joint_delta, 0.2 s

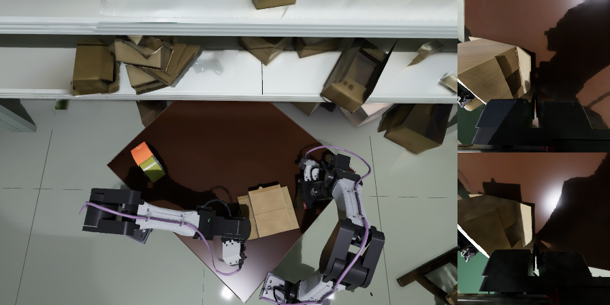R joints 5 114 70 -54 -30 -31, 279 -214 14, -15 49 -86, 51 -70 -50, 0. L joints -72 105 55 -11 -2 73, 161 -59 14, 19 -45 -87, -53 70 -48, 0. Camera 73 -57 1039, 27 12 -96, 39 -92 0

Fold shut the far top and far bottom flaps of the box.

R510479504486513514500 L506502541449517520500
